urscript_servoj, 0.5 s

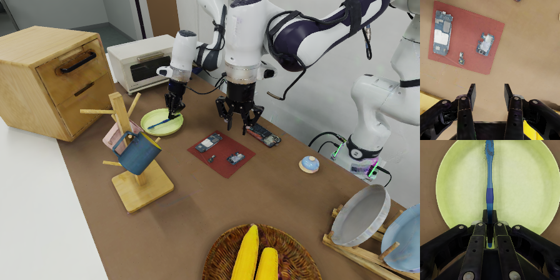R joints 11 4 7 -140 -16 161 32, 539 -198 34, 35 2 -94, 3 -100 -1, 9. L joints -3 -1 -23 -115 0 113 131, 504 178 191, 1 1 -100, -44 90 1, 47. Camera 898 574 638, -44 -60 -67, -80 59 0
servoj([0.1906, 0.0760, 0.1154, -2.4389, -0.2707, 2.8096, 0.5608]) # right
rq_move(230) # right
servoj([-0.0602, -0.0259, -0.4084, -2.0056, -0.0062, 1.9654, 2.2912]) # left
rq_move(121) # left

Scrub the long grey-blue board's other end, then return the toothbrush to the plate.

servoj([0.1921, 0.1018, 0.1023, -2.4382, -0.3280, 2.8385, 0.5977]) # right
rq_move(255) # right
servoj([-0.0598, -0.0737, -0.4031, -2.0315, -0.0431, 1.9390, 2.3114]) # left
rq_move(122) # left
